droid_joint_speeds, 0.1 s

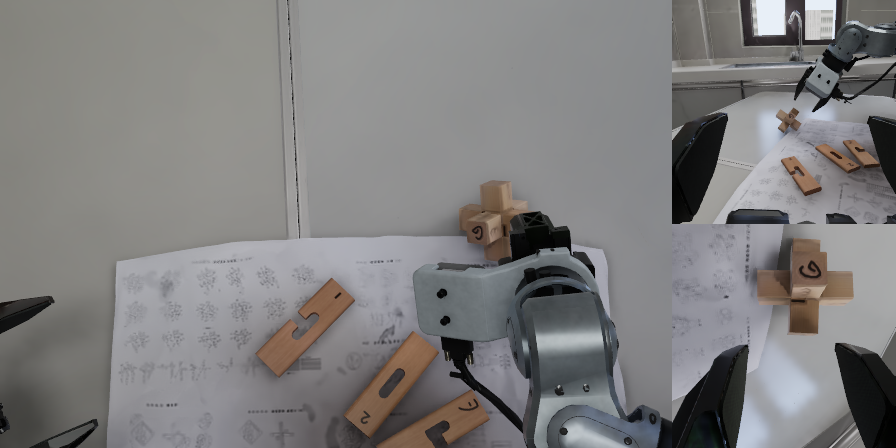R joints -55 -54 59 -30 -45 62 68, 314 -145 77, 56 -4 -83, 81 20 55, 47. L joints 13 35 22 -5 -53 -14 -84, 179 176 155, 46 -86 22, -87 -48 -5, 82. Camera 117 -12 708, 31 3 -95, 10 -99 0

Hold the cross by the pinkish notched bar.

[0.02, 0.01, 0.00, 0.00, -0.03, 0.00, 0.00, 0.43, 0.01, -0.01, 0.00, -0.01, 0.01, -0.01, 0.01, 0.00]
